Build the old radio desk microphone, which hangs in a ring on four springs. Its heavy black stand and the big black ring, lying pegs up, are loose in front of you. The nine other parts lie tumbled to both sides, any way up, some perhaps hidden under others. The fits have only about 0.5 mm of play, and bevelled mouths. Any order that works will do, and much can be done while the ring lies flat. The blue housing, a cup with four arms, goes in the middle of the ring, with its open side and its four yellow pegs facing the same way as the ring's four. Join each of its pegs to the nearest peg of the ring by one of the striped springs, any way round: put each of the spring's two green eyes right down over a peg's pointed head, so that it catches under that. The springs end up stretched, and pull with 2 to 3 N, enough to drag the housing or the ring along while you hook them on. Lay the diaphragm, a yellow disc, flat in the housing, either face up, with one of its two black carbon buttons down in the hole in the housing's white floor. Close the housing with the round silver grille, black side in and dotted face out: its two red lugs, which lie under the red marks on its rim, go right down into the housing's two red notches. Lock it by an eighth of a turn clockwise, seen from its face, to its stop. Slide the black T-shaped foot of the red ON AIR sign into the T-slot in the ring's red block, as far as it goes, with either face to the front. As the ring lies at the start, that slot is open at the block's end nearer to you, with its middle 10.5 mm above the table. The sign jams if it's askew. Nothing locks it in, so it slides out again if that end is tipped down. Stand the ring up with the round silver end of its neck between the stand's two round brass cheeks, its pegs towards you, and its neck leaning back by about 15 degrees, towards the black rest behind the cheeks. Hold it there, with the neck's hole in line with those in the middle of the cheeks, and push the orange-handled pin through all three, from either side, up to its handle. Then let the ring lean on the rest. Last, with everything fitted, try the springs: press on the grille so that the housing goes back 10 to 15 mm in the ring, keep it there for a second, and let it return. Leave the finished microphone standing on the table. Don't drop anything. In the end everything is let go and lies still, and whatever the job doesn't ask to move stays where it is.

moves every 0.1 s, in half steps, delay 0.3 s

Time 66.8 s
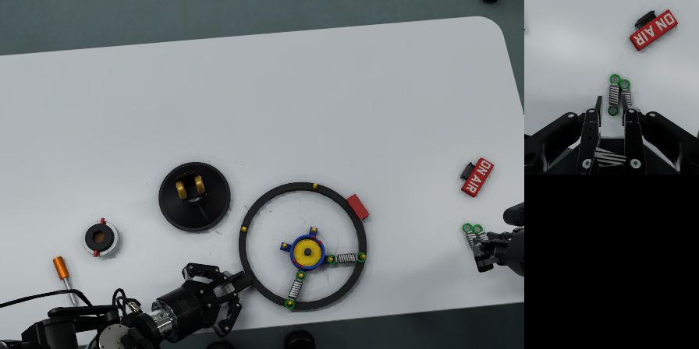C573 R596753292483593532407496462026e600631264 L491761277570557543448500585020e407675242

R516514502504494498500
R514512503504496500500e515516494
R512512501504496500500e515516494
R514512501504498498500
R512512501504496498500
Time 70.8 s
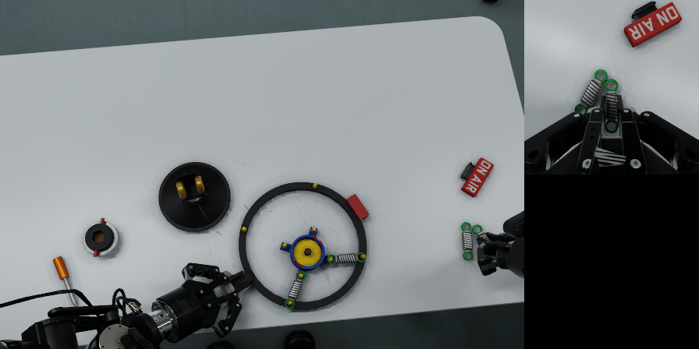C573 R599761294482591536411500455016e603641264 L491761277570557543448500585020e407675242

R499486506
hold
hold
hold
R484490498502492502490
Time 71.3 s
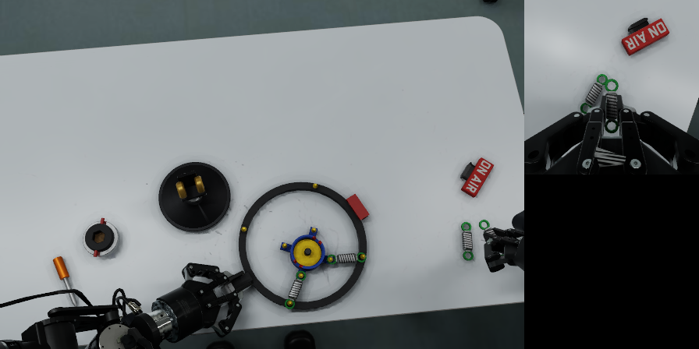C573 R599754294481591536411500454016e603634262 L491761277570557543448500585020e407675242

R464480498504484504490
R443478504503482506490
R431484505504482504490
R431486505506482505490
R427490502504484504490
R427494502504488502490
R421496504504486504490
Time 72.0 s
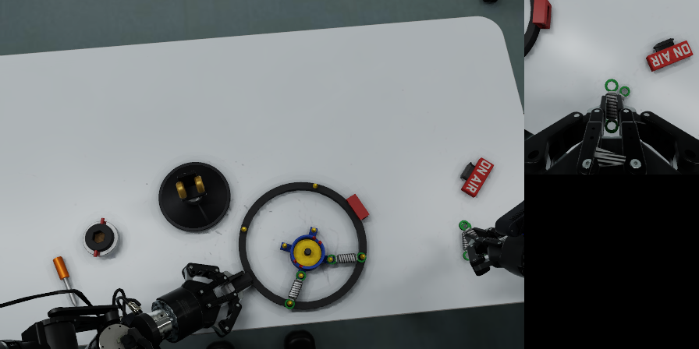C573 R586750294473589536418498442016e601631263 L491761277570557543448500585020e407675242

R450498501502490504490e493502505
R450498501502492502490e493502505
R440498500502492502490
R422498498502486504490
R452500499502492502490
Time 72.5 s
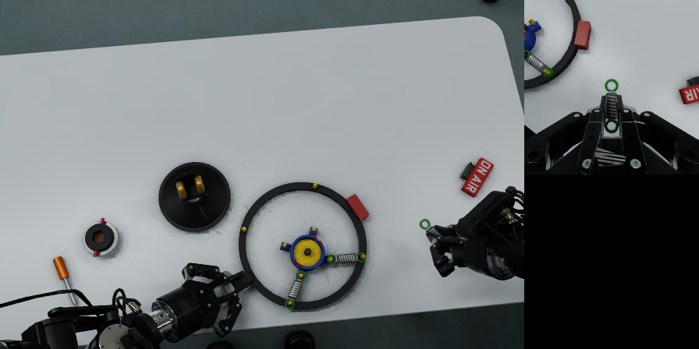C573 R569749295467588535424498435016e596631267 L491761277570557543448500585020e407675242

R452500499502492502490
R438498499502490502490
R422498498502486504490
R450500499502492502490
R452500499502492502490
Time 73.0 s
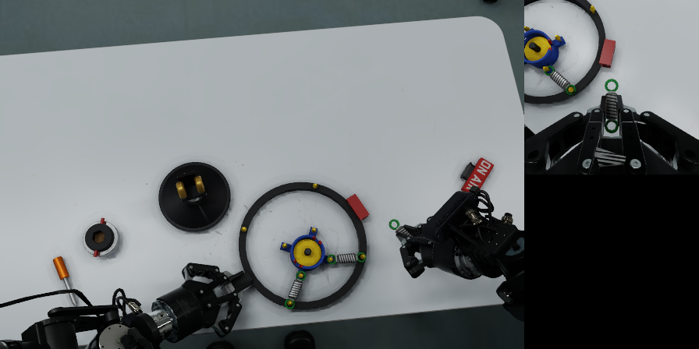C573 R555749295463586534430498429016e591632270 L491761277570557543448500585020e407675242

R436498497502490502490
R422498498502486502490
R450500497500490502490e485508506
R452498501502492502490e487508507
R441498502502492502490
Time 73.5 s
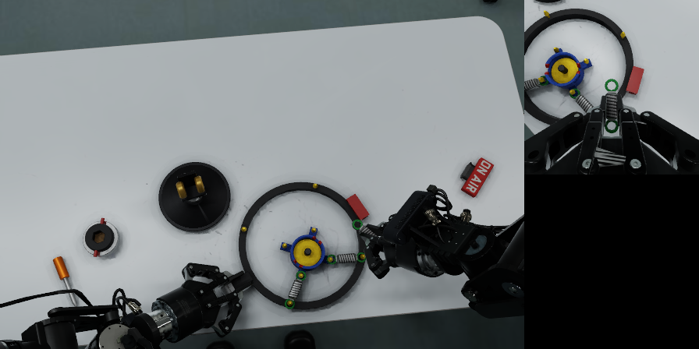C573 R538748294457585531438497422016e583634274 L491761277570557543448500585020e407675242

R426498500502488504490
R452500499502492502490
R452500499502492502490
R438500499502490502490
R424498500504486502490
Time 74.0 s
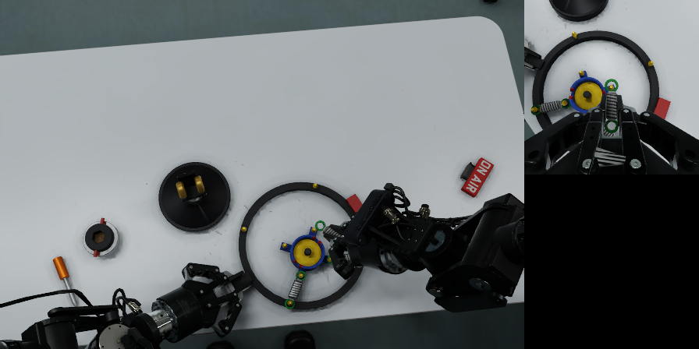C573 R526748295454584529443497418016e577635276 L491761277570557543448500585020e407675242

R452500499502492502490
R458504498502490502490
R458510500504488502490
R454510497504486504490
R464508498502488504490
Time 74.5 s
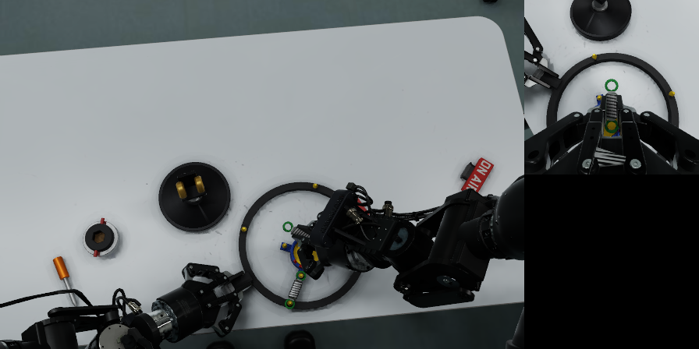C573 R513748295450582527450498413016e570638278 L491761277570557543448500585020e407675242

R470506499502492502490
R478510500502494502490e502520502
R484512498500494502490e508522503
R492514501
R492512501502496500490
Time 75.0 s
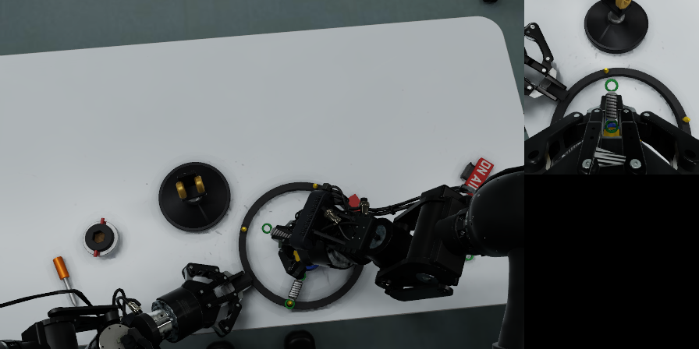C573 R504750294445580523460499409016e566641279 L491761277570557543448500585020e407675242

R488512499
R488512499500496502490
R492508499e510516501
R496502500e512510499
hold
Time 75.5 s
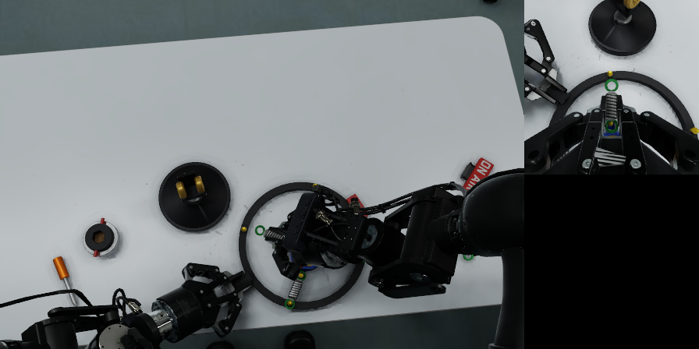C573 R502753295444580522462499408016e566645279 L491761277570557543448500585020e407675242

hold
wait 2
R500504500502498500490
R500506500502496500490
R500508500
R500508498
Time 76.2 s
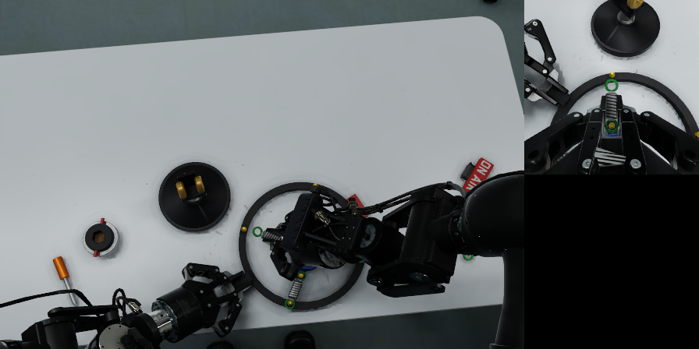C573 R502753294444580522463499407016e567647279 L491761277570557543448500585020e407675242

R500514498500500504490
R500520498501500506490e514530499
R500520496e516530500
R500516500
R498508504502500502490
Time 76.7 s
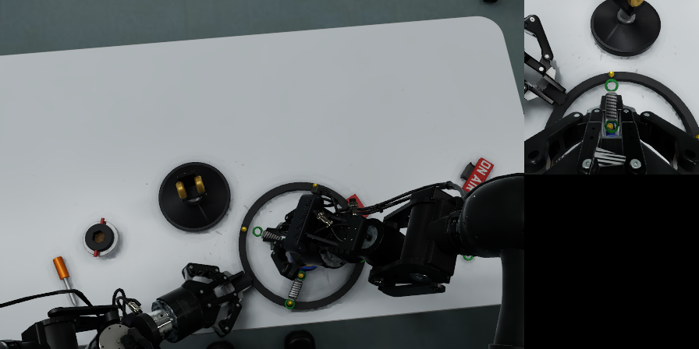C573 R502756294442578522465500407016e567649279 L491761277570557543448500585020e407675242

R492502503
R483498504502500504490
R479498506
R481498506500500504490
R486498502e508512499
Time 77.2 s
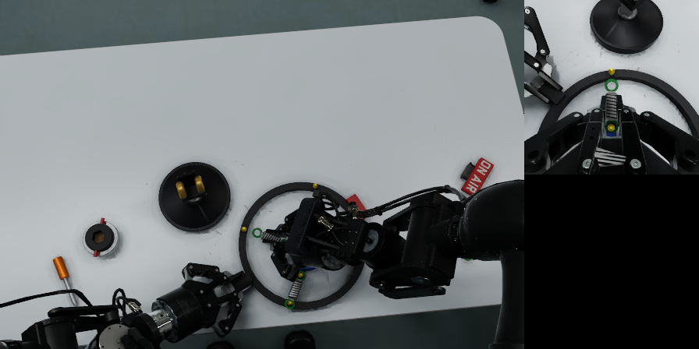C573 R500758296440577523464500407016e569654279 L491761277570557543448500585020e407675242

R486498502502500504490e510514497
R485498506
R483498506502500504490
R481496504
R488498501
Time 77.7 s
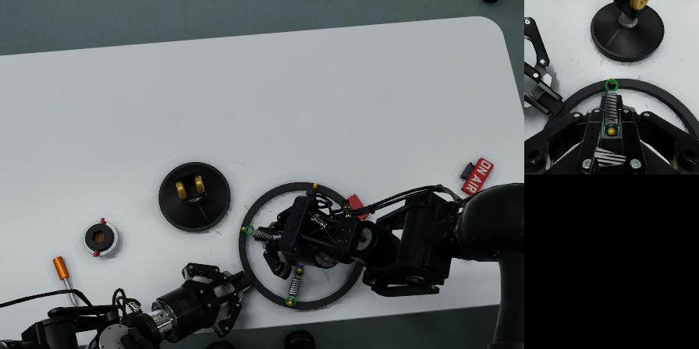C573 R498758297439576523464500407016e569656279 L491761277570557543448500585020e407675242

R492498499e504506498
R494498499
R496496502
R496496502
R496496502
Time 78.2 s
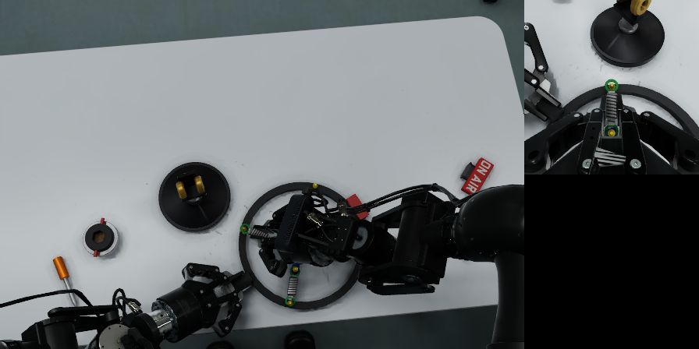C573 R496758297438575523464499407016e569657279 L491761277570557543448500585020e407675242

R496498502
R496498502
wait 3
R498500500498494500490
R498502500498488496490
R502504502497492490490
R502506502496498485490
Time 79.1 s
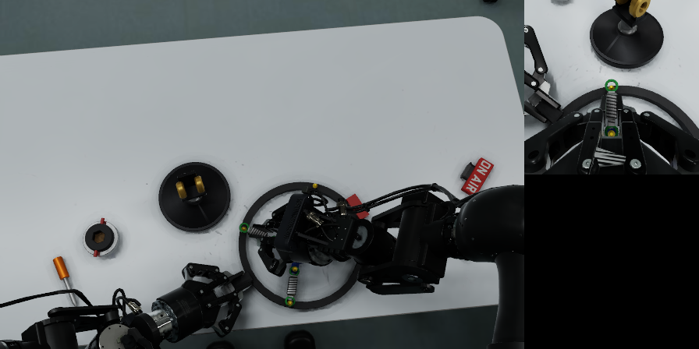C573 R495758297437575521467499406016e568656279 L491761277570557543448500585020e407675242

R500506502492500477490
R498508500491498471490
R496508502493498471490e470496501
R498508500493498475490e476506499
R498506500495500487490
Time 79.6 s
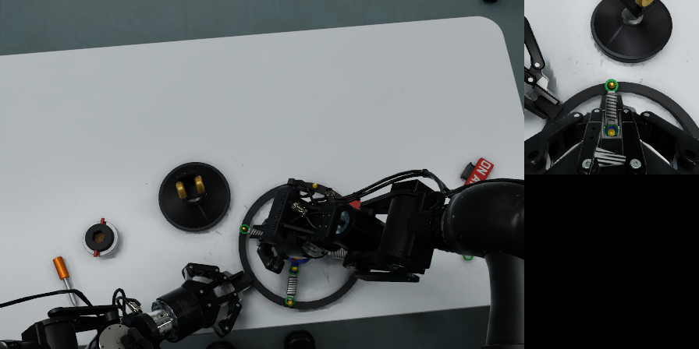C573 R496760297450585515468498405016e564654279 L491761277570557543448500585020e407675242

hold
hold
hold
hold
R502500500500500500514
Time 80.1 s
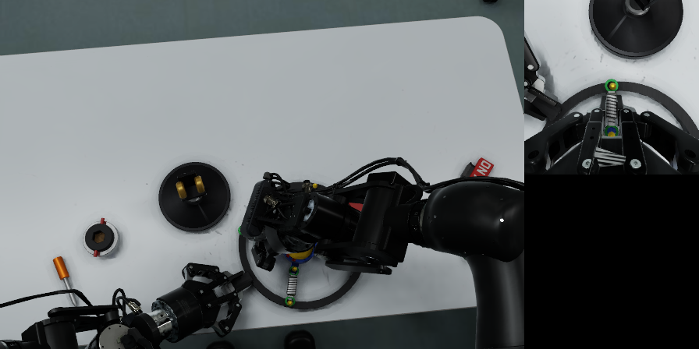C573 R495761297460591512469499405016e559654279 L491761277570557543448500585020e407675242

R502500500500500500512
R502500500500500500509
hold
hold
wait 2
R502486500
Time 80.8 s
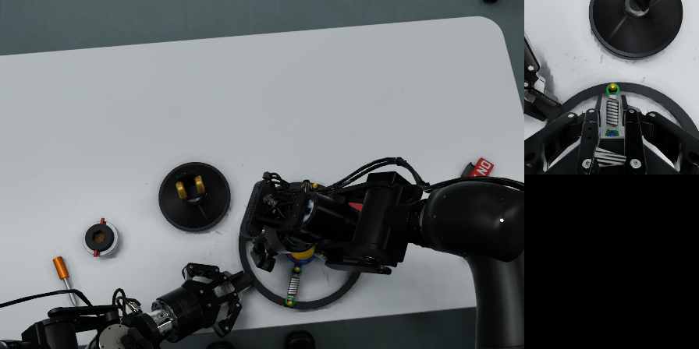C573 R495761297460591512469499405026e560652279 L491761277570557543448500585020e407675242

R504470498
R514452501498508498500
R524444501494516495500
R538450502492526495500e549468497
R550458503493532493500e555476496
R564478499490532495500
R568488499492528495500
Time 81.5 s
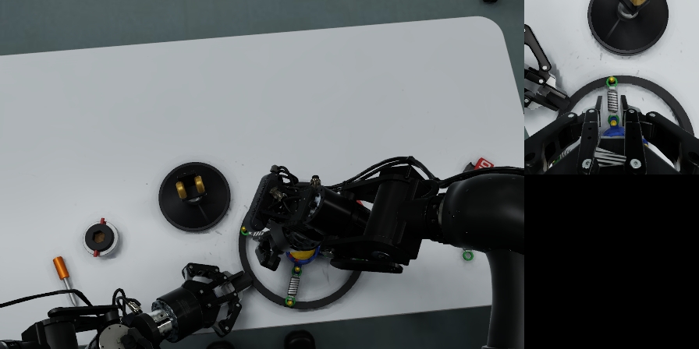C573 R502750297465593513455496411026e566645279 L491761277570557543448500585020e407675242

R560494500494522495500
R560500500494518495500
R568504499494520495500
R576504500494524495500
R548502499494514497500
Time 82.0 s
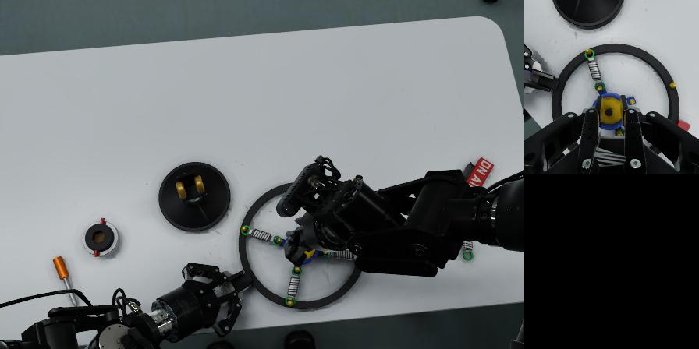C573 R516747296471595514438493421026e577642277 L491761277570557543448500585020e407675242

R548504499494514497506
R563506497494518495506
R577506498495522493500
R544502499496514498500
R546504499496516498500
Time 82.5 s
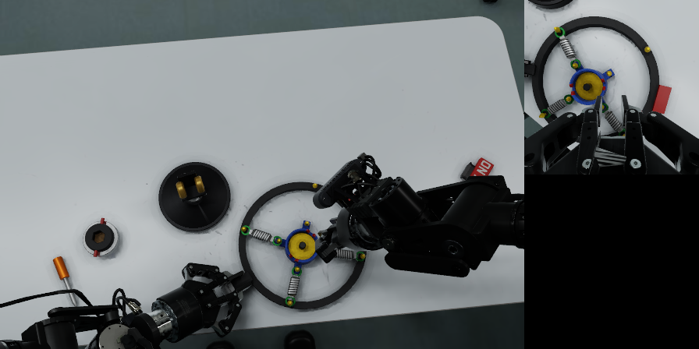C573 R531748296477596514427492433031e586640274 L491761277570557543448500585020e407675242

R563506495492520497500
R577506496492522495500
R547504497496514496500
R547504497496514496500
R561504494492518497500
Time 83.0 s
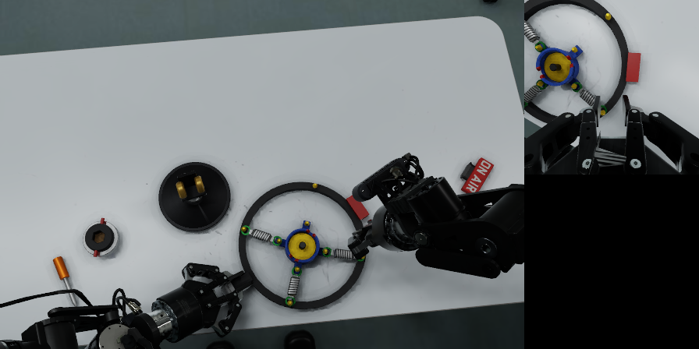C573 R546749296482598513416492446031e594639270 L491761277570557543448500585020e407675242

R577506496492524495500e541502472
R548504499496516498500e528504481
R547504497496514498506
R563504497494518495506
R577506496492524495500
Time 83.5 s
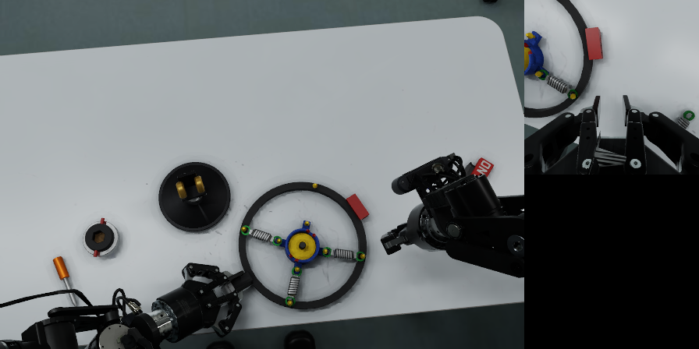C573 R560750295487599511409493459031e601638265 L491761277570557543448500585020e407675242

R546504499494514497500
R549506497494514495500
R561508496494522495500
R569510495492524495500
R557516496492522495500
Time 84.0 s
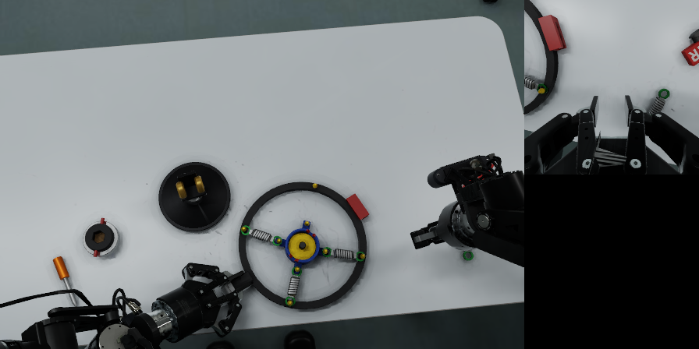C573 R573751295492599508404494472037e605638261 L491761277570557543448500585020e407675242

R543522496494522495500
R535522496494518495500
R526518497494514495500
R514510498496508498500
R510510497496506498500
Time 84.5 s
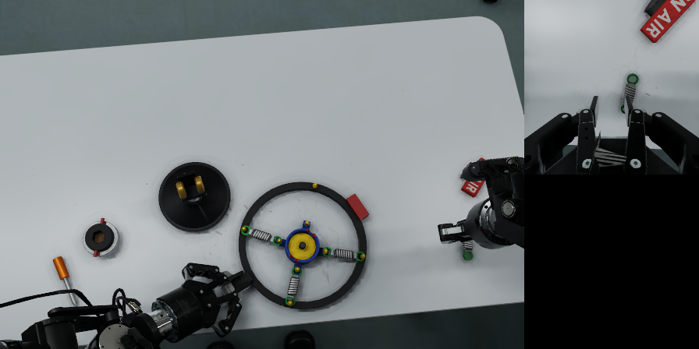C573 R587755294497600504400497493037e607640260 L491761277570557543448500585020e407675242

R510512497496508498500
R511514495496508498500
R511514495496508498500
R512512497496508498500
R510512499498506498500
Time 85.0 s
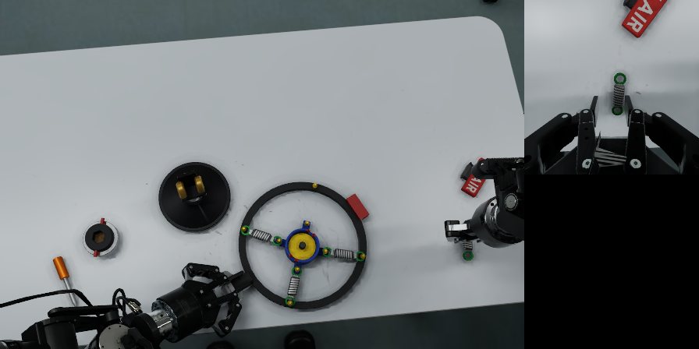C573 R590757294499600502400499501037e607642261 L491761277570557543448500585020e407675242

R506510497498504500500
R502506496
hold
hold
hold
